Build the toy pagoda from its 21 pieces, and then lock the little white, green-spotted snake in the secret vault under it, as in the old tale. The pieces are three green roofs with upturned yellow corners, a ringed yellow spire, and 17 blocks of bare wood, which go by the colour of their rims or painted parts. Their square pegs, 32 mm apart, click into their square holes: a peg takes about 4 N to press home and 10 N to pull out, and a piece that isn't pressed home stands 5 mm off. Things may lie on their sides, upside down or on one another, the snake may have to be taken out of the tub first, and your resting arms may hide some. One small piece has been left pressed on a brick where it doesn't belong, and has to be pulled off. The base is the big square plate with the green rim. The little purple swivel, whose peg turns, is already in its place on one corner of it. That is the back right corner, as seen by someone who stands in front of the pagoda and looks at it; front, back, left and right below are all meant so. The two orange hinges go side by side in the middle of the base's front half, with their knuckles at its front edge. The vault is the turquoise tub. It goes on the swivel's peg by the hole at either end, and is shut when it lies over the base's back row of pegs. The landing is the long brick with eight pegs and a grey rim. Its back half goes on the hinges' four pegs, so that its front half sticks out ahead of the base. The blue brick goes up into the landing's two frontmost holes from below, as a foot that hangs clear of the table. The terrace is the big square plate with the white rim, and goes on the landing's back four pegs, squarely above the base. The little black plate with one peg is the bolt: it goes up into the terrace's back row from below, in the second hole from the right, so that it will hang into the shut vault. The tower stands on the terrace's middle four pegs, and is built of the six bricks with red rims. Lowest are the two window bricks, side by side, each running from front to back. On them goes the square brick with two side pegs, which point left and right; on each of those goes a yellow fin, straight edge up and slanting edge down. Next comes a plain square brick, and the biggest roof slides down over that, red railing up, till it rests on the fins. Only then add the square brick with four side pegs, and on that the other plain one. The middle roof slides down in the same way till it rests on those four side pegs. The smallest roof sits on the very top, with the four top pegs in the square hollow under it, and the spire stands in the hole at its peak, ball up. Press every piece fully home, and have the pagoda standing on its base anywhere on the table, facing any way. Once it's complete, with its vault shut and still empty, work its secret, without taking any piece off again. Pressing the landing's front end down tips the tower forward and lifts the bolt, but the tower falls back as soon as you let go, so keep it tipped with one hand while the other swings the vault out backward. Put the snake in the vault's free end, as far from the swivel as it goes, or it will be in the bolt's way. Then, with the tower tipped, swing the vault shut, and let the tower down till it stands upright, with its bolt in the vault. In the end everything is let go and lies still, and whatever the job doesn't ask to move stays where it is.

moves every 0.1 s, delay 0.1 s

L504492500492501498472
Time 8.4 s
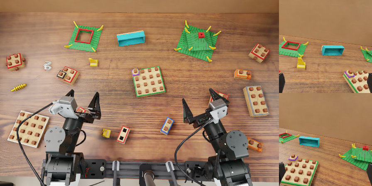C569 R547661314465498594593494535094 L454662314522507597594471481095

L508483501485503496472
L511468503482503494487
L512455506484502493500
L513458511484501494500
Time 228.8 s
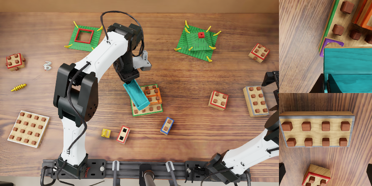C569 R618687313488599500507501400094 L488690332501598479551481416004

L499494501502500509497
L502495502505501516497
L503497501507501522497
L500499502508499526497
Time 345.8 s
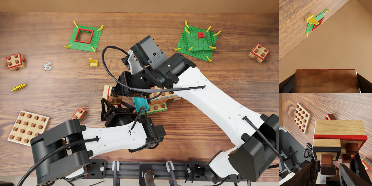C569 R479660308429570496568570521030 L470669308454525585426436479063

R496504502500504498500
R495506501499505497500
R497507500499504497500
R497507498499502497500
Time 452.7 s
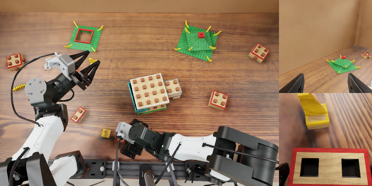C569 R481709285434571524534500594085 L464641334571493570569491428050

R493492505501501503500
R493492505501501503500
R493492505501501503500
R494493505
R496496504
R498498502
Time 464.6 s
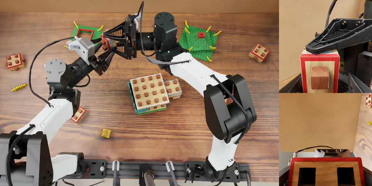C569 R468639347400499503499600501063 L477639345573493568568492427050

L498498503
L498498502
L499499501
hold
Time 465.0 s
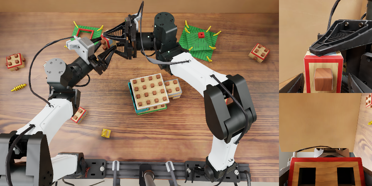C569 R468639347400499503499600501063 L477638346572493570569492428050

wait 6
L499499500
L499498500501500500500
L499498500
L499498500
L499498500
L499498500
L499498500
L499498500
L499498500
hold
hold
hold
L500500499500501500460
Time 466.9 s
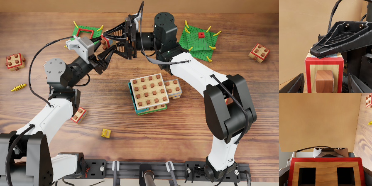C569 R468639347400499503499600501063 L477638346571493570569493428050

L501500499500501500460
L501500499500501500470
L501500499500501500470
L501500499500501500470
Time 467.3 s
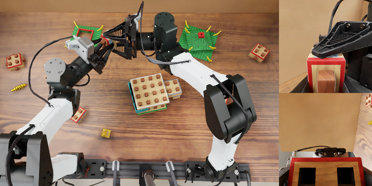C569 R468639346400499503499600501063 L477638346571492570570493429031

hold
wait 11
R500500500499500500519
R500500500499500500519
R500500500499500500517
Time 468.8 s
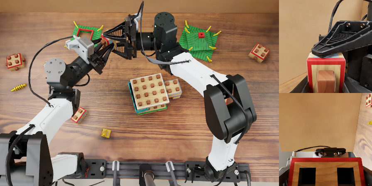C569 R468639346400499503499600501073 L477638346572492569569493428031

hold
L498501503
L498501503
R507499502 L498501503
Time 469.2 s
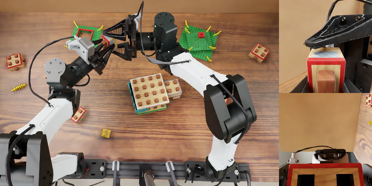C569 R468639346400499503499600501081 L477638345573492568568494427031

R514499505501501500500 L498501503
R521499505 L498501503
R525499502 L497501502
R526499496 L497501502
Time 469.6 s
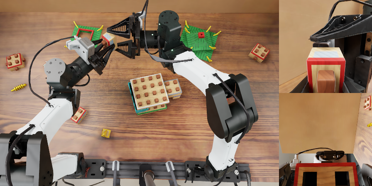C569 R472639349400499505499600501081 L477638345573492568568494427031

R527499492 L498501502
R532496494502500500500 L498501502
R536493498503502500500 L498501502
R534495510504506499500 L496502503498498500490
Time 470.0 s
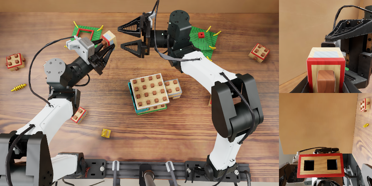C569 R481641352400500507500600499081 L477638345573492568568494427031

R528499520504510497500 L494504503496498500490
R523502527504513496500 L492504503494498501490
R522499532507514495500 L500504514492497503490
R524498537508516495500 L509502523491497504490
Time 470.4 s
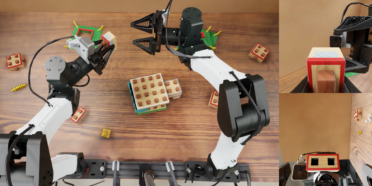C569 R490643358401503517503600497081 L477640347572498569568488428031

R526503540508517494500 L515499530492496506490
R518507529505513495500 L511503523494496505490
R519512529504512494500 L511507521494495507490
R522513530503513493500 L514509521492496508490
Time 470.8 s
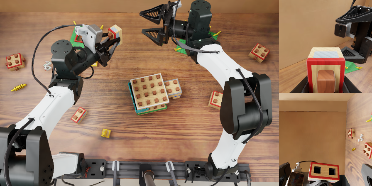C569 R497643369405507531508600501081 L482641354572509568569482430031

R529512536504515491500 L519510525491496510490
R523509528504512493500 L511506519495496508490
R523509526505512492500 L511507515496496509490
R526512526503512491500 L514510513493497511490
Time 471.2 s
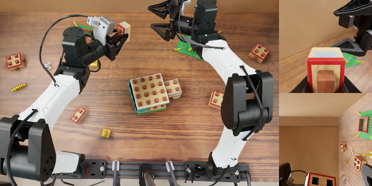C569 R506646378411513544514599500081 L488644359571523567570480432031

R532515531503514490500 L520512514492498512490
R526512525503511492500 L512508511496498510490
R527513523503511491500 L511508509497498511490
R529514522502511490500 L512511506494498512490
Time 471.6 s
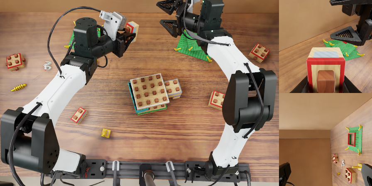C569 R514650386418520554522598498081 L494647362569536563572480433031

R536515526502512488500 L518512506493499514490
R529512521502510490500 L512509505496499511490
R530513519502510489500 L510508504497500511490
R532515517501510488500 L510511501495500513490
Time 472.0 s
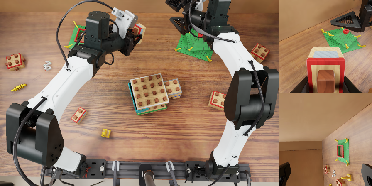C569 R525653392427527562530595494081 L500650362565549559573482434031

R538516520501511487500 L515513499494501514490
R531513517502509489500 L511510500497501511490
R532514515501508489500 L508510499498501512490
R535516513499508488500 L508513496496501514490
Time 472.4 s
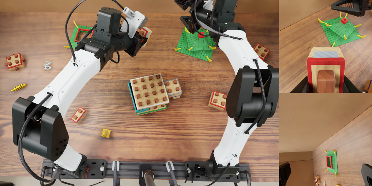C569 R535657397436535569539592490081 L504653360560560553573485433031

R542518514499510486500 L512515494495503515490
R533514512500508488500 L509512497498502512490
R533514509499507488500 L506513496498502512490
R535516508498507487500 L505515493496503514490
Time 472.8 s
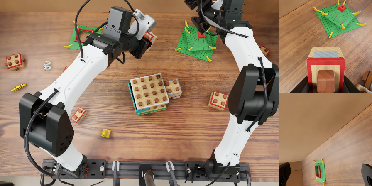C569 R547662400447543573547587483081 L508656358554569547572490431031

R543518508498508485500 L509517490495504515490
R536515507499507487500 L507513494498503512490
R536515505498506487500 L505513493498504513490
R537515503496506486500 L503513491497504514490
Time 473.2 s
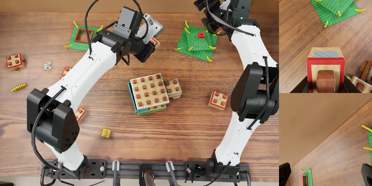C569 R558666402458551575554581476082 L511660354548578540570494429031

R543517502495507485500 L506514489497505516490
R536514502497506488500 L505512492498504512490
R537515500496505487500 L503512492499505513490
R538516497494505486500 L501512490498505514490
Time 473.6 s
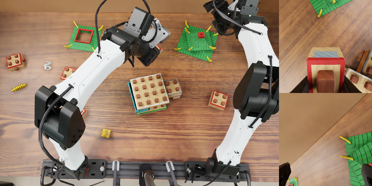C569 R570670401469559575561573468082 L514663349540585534566498425031

R544517496494505485500 L502513487497506516490
R536513497496504487500 L502511491498505513490
R536514495494504487500 L501510491499506513490
R537515492492503487500 L499510489498506514490
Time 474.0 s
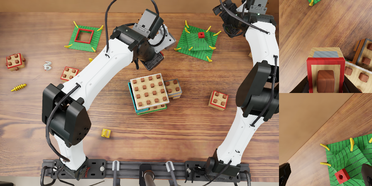C569 R582673399480566572566563460082 L515666345532591528562503421031

R543516490492504485500 L500510486497507515490
R536513492494503488500 L500509490499506512490
R536513489493503487500 L499509491499506513490
R536513487491502487500 L497508488498507514490
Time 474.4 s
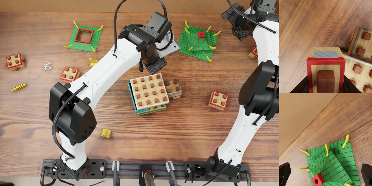C569 R594677396491574567570553452082 L516667340523595523556506417031

R542515484489502486500 L498509486498508516490
R535512488492502488500 L498508490499507513490
R535512486492501488500 L497507490499507513490
R535512482489501488500 L495506489498507514490
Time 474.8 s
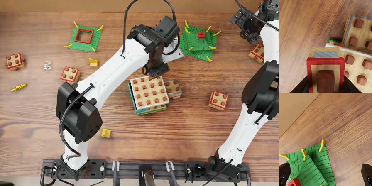C569 R605680391501580560573541445082 L516669335513597518549509413031

R540513478488501487500 L496506486498509516490
R533510484491501489500 L497506491499507512490
R533510481490500489500 L496505491499508513490
R533510478488500489500 L493504489499508514490
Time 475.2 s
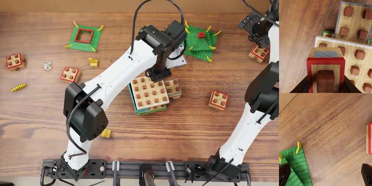C569 R615682385509585551575528440082 L516669331504599514541511410031

R538511473486500489500 L494504486499510516490
R531509480489500491500 L496504490499508513490
R529513481489499491500 L494509493500506510490
R525515482489499492500 L491514494500505509490
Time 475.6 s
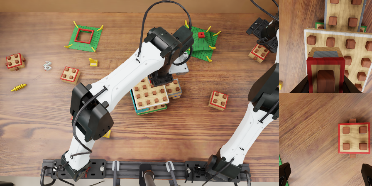C569 R625684377517589541576515437082 L515669326494599512533513406031

R524518481489499493500 L489517491500505509490
R523516482490499493500 L488516488499504509490
R516512487492499495500 L489509491500503507490
R509513492494499497500 L490501494501502505490
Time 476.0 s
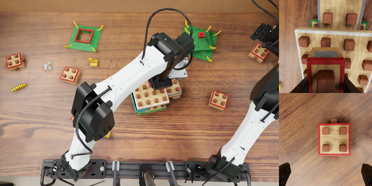C569 R632687372522591534577505436082 L514674324489599511529514405031

R505515497496499498500 L490499496501502504490
R504516498497499499500 L491498496501502504490
R504517498497499499500 L491498496501502504490
R503519496496499500500 L491498496501502504490
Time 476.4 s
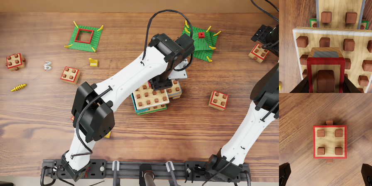C569 R634689373524591533577503436082 L514675324489599511529514405031

R502522494495499500500 L491498496501502504490
R502523494495499500500 L491498496501502504490
R502522493495500500500 L491498496501502503490
R501520491495500501500 L491498496501502503490
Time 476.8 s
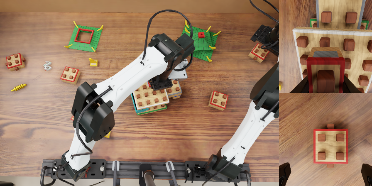C569 R634691374524591535577503437082 L514675324488599511528514405031

R500519490494500501500 L493497496501501503490
R500517490495500501500 L494495497
R500516491495500501500 L494495497
R500516491495500501500 L495495497
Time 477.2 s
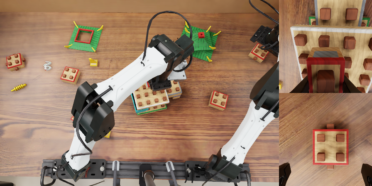C569 R635692374524591534577503437082 L513675324487599511528514405031

R500514491495500501500 L495495497
R500514491495500501500 L495495497
R500514491495500501500 L495495497
R500514491495500501500 L495495497
R500514491495500501500 L495496497
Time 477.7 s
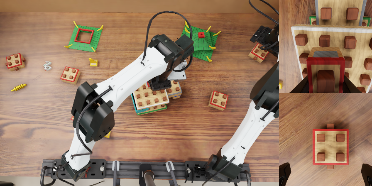C569 R635692374524591534577503437082 L513675324487598512527515405031

R500514492495500500500 L496497497
R500511494496499500500 L498500498
R500506496 L498502498
R499502497 L498502498
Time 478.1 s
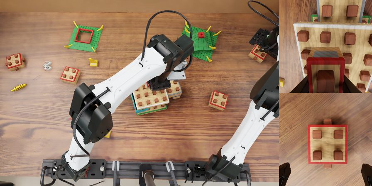C569 R635695373524592531577502437082 L512674324487598513527516405031

R499501497 L498502498
R500501497 L498501499
R500500498 L499501499
R500500498 L499501499
hold
hold
hold
L499501499
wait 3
L498503498500501500490
L496506497
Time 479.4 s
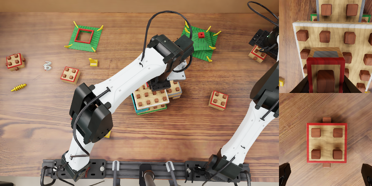C569 R635695372524592530578501437082 L512674324486598513527516405031

L495506497502501499490
L497505500
L497504501
L499503503
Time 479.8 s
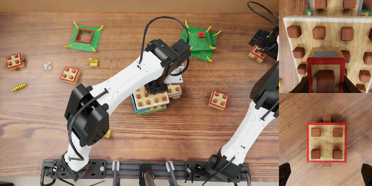C569 R635696372523592530578501437082 L510677322486598513526517405031

L499502503
L500501503
L500500503
L500499503
